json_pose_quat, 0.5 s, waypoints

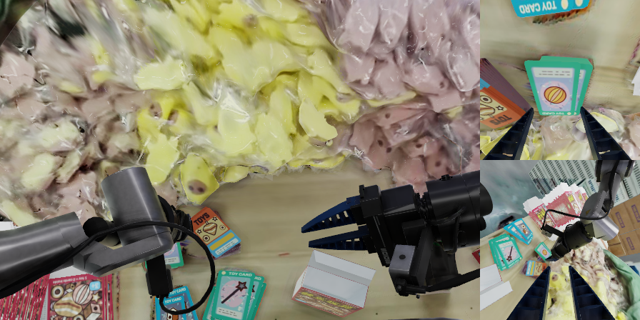R 296 -96 293, -4 90 -43, 51 39 76, 25. L 381 157 42, 17 3 -98, -14 99 0, 65. Camera 137 14 906, 41 -2 -91, -4 -100 0
{"right": {"position": [0.296, -0.096, 0.293], "rotation": [0.158, -0.215, -0.819, -0.509], "gripper": 0.025}, "left": {"position": [0.381, 0.157, 0.042], "rotation": [0.087, -0.070, 0.994, 0.008], "gripper": 0.065}}

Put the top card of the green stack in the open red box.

{"right": {"position": [0.296, -0.097, 0.293], "gripper": 0.024}, "left": {"position": [0.381, 0.156, 0.036], "rotation": [0.086, -0.069, 0.994, 0.008]}}
